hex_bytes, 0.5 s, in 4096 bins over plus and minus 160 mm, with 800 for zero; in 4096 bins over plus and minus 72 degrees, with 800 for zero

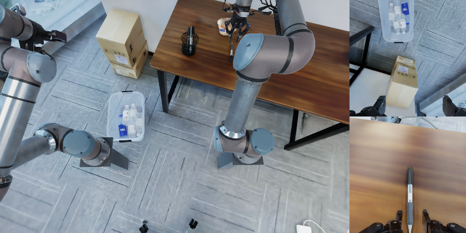R 324 858 777, -6 90 -43, -99 0 14, 33. L -495 642 573, -1 87 49, -100 1 -3, 87. Camera 909, 0 94 35, 100 0 0

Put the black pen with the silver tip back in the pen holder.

7B47F58A68008008009D4800800800800800800004
